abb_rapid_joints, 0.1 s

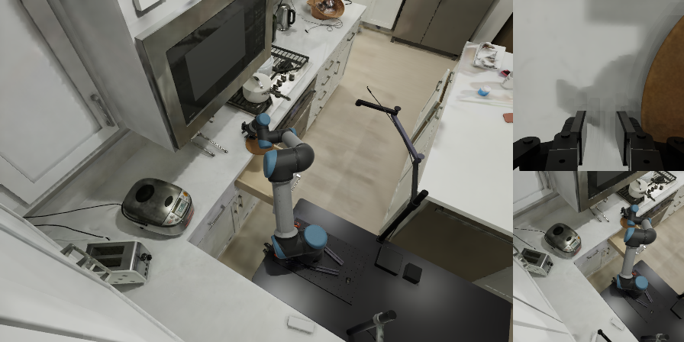R joints -229 -52 85 -150 -71 58, 679 -454 26, 53 -12 -84, -82 17 -55, 22. Camera -21 605 1434, 29 -49 -82, -86 -50 0
MoveAbsJ [-229.0,-52.1,84.7,-150.1,-71.0,57.6], vmax, fine, tool0;
g_MoveTo 22.5;

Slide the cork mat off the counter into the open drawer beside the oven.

MoveAbsJ [-229.9,-53.9,87.8,-151.1,-70.5,56.8], vmax, fine, tool0;
g_MoveTo 22.8;
